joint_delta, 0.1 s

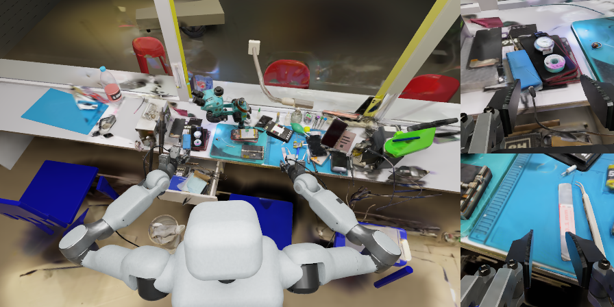R joints -42 25 -8 106 79 -26 27, 586 -311 38, 76 8 -64, 10 -99 0, 34. L joints 20 -28 29 -107 -78 19 -25, 630 219 111, 83 -24 -50, -27 -96 1, 56. Camera -107 -18 1215, 54 0 -84, -3 -100 -2

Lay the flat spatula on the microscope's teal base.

R497495499504507511508500 L500500500500500500500501
